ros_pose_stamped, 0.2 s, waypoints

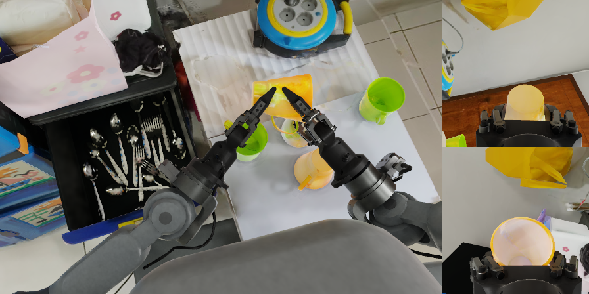R 378 -207 269, 87 46 18, 25 -8 -97, 80. L 383 -185 269, 58 -79 21, -24 8 97, 63. Camera 105 -20 982, 28 -7 -96, -25 -97 0
right_pose: {position: {x: 0.3782, y: -0.2073, z: 0.2688}, orientation: {x: -0.576, y: 0.276, z: -0.455, w: 0.621}}
right_gripper: {position: 0.0796}
left_pose: {position: {x: 0.3835, y: -0.1849, z: 0.2692}, orientation: {x: 0.611, y: 0.149, z: 0.297, w: 0.719}}
left_gripper: {position: 0.0634}

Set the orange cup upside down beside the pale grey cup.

right_pose: {position: {x: 0.3782, y: -0.2076, z: 0.2687}, orientation: {x: -0.576, y: 0.276, z: -0.454, w: 0.621}}
right_gripper: {position: 0.0894}
left_pose: {position: {x: 0.3840, y: -0.1844, z: 0.2695}, orientation: {x: 0.612, y: 0.149, z: 0.297, w: 0.718}}
left_gripper: {position: 0.0551}
